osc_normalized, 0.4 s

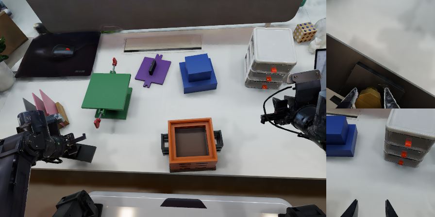R 293 -252 235, 81 15 -57, 18 -98 0, 29. L 187 390 103, 30 15 -94, 40 -92 -2, 23. Camera -11 -9 742, 48 12 -87, 6 -99 -11

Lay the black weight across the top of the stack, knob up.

[0.000, 0.000, 0.000, 0.000, 0.000, 0.000, 0.32, -0.105, -0.625, 0.337, -0.011, 0.000, -0.595, 1.00]
